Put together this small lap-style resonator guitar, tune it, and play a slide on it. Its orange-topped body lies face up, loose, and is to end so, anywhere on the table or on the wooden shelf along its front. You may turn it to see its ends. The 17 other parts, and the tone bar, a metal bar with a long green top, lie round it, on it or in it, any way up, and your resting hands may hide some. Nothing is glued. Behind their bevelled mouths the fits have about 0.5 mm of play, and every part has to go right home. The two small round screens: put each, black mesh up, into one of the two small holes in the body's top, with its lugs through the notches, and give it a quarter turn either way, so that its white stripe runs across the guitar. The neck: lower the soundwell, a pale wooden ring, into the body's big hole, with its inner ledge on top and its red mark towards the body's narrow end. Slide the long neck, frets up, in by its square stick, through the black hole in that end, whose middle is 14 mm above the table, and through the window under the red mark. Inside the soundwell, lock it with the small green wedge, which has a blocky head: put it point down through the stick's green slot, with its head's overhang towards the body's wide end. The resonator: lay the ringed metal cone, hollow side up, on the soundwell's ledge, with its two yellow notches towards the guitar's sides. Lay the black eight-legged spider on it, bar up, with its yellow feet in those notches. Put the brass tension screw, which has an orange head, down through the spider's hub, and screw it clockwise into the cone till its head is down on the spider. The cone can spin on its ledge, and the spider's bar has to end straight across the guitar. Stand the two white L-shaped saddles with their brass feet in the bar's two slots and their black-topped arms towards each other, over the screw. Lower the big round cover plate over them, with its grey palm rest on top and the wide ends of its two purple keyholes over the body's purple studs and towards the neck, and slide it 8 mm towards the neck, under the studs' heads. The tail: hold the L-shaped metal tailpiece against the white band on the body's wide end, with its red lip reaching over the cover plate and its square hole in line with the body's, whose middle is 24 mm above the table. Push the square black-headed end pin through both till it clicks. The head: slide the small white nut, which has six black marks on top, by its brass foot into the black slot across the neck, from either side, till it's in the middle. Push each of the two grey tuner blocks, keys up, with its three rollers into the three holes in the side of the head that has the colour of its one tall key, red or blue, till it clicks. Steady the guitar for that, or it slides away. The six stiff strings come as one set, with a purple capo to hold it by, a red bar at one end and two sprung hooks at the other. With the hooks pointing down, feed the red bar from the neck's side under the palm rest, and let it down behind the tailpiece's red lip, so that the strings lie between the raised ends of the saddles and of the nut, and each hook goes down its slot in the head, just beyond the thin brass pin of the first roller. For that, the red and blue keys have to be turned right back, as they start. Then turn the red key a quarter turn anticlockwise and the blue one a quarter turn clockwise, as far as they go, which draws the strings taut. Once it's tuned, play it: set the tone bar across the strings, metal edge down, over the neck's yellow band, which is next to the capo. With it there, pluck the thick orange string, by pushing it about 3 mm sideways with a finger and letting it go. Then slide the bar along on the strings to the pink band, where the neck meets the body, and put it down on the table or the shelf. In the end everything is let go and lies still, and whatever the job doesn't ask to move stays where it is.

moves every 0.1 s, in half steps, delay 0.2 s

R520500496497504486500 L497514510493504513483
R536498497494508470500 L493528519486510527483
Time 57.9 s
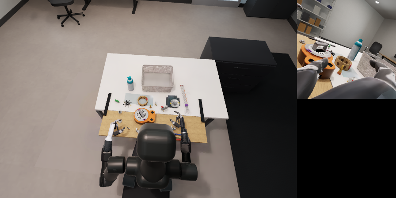C559 R563781376414487549549455575066e586805274 L457778353596485524471440574060e432801258

R548494494493512464500 L488532525483512533494
R550492494493512464500 L486530527483510533500
R548494492493512464500 L486530527483510533500
R550494494493512464500 L488530525483512533500
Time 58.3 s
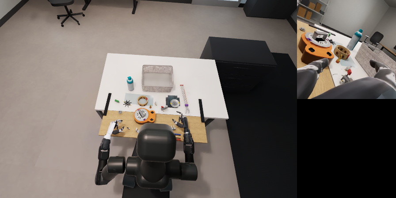C559 R570780375417507555544448573066e593803273 L456784357598507518489445583045e424798262

R550494494493510464500 L488530525483512533500
R550492494493510464500 L488528527485510533500
R550492494493512464500 L488528527485510533500
R548492494493512464500 L488526527485512533500
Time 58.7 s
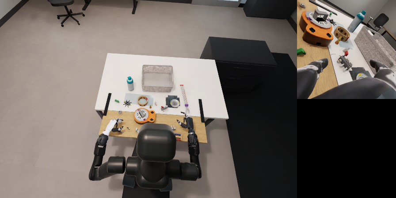C559 R579780374426529560536442573066e602799271 L454792362595531508507456590045e415793269

R548492494493512464500 L488526529485512533500
R548492494493512464500e522486502 L488526531484510531500
R546492492491510465500e512492505 L488526531484510531500
R544490495493510468500 L488526529484512531500
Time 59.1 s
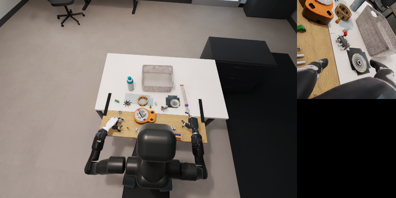C559 R589779372441550564527438573066e609795270 L452799366585552495523472593045e408787279

R546488496495512468500 L490524531485512533500
R548490496493512466500 L491522533485510533500
R544490497493510468500e503496510 L492518531486510529500
R536490497496508472500e489508513 L492516527488510525500
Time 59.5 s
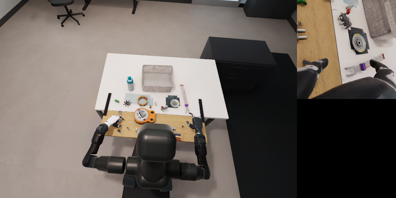C559 R598778371460565565519437575066e612793270 L451806371570569480535491593045e405782290

R526488500499508482500 L494512523489506519500
R510494501499504490500 L495510518495504512500
R502494504e481512512 L499510512499502508500
R498496504e473518514 L499512508498502504500
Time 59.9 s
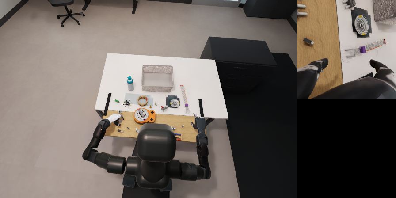C559 R604778370473572564513437576066e612793270 L450810374559576471540503591045e405779298

R496494504 L500512504498502504500
R498496504 L498512506498502504500
R500496504 L500512504498502504500
Re483510509 L500510504
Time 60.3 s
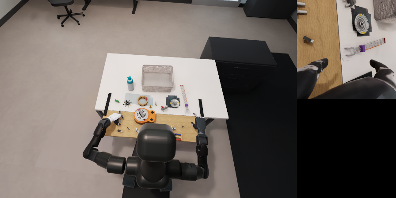C559 R604778370474572564513437576066e610794271 L449813375555578470541506591045e405779300

Re483510509 L502504502
hold
hold
hold
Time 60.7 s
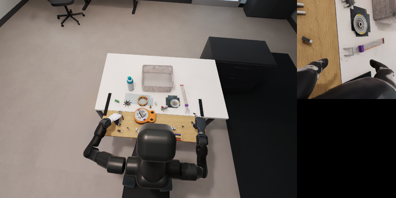C559 R604777370474572565513436576066e608795272 L449814376554578469541508591045e406779301

hold
hold
hold
L500504500
L500512500
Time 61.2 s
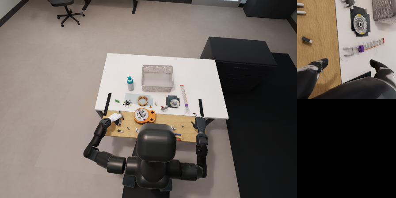C559 R604777370474572565513436576066e608795273 L449814376554578469542507591045e406779301

L498514500
L500514498
L500516498
L500512498
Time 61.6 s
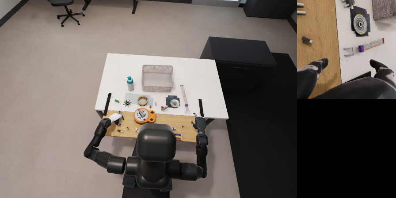C559 R604777370474572565513436576066e608795273 L449816376554578469542507591045e406780301

L500512498
L500516498
L500514498
L500516496
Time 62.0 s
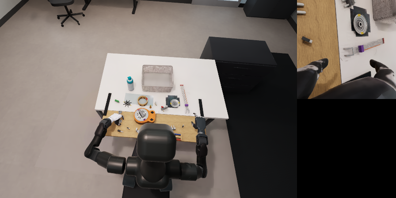C559 R604777370474572565513436576066e608795273 L449817377554579470542506591045e407780301

L500500500
L500500500500500500500
hold
hold
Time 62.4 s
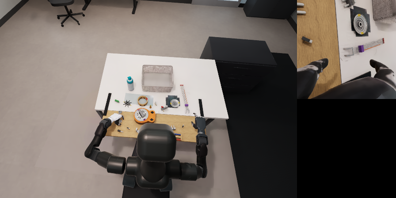C559 R604777370474572565513436576066e608795273 L449817377554579470542506591045e407780301

L494476500
L488448505
L471450510
L459460517502498502500
L461476511
L471484508
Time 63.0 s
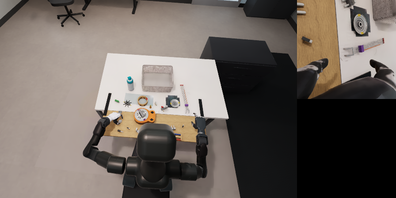C559 R604777370474572565513436576066e608795273 L445811378554579469542506590045e405777302

L484498503
L492510499498500498500
L498516496
L498516498
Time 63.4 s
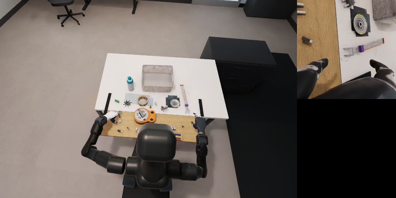C559 R604777370474572565513436576066e608795273 L441810379553579469542507590045e403775302

L500514498
L502516498
L500514496
L500510496
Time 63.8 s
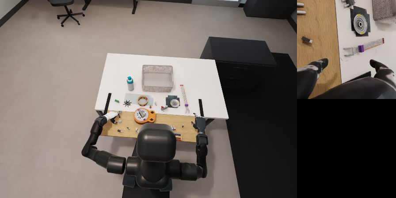C559 R604777370474572565513436576066e608795273 L441812379554578469542507591045e404775302

L500504498
hold
hold
L506508498
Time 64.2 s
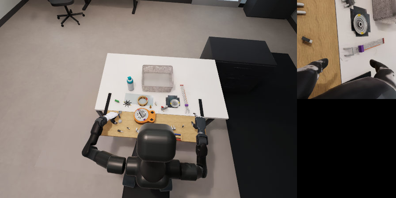C559 R604777370474572565513436576066e608795273 L441813379554578469542507591045e404776302

L510514499
L512516497
L510510499500498500500
L506510498
L504512496
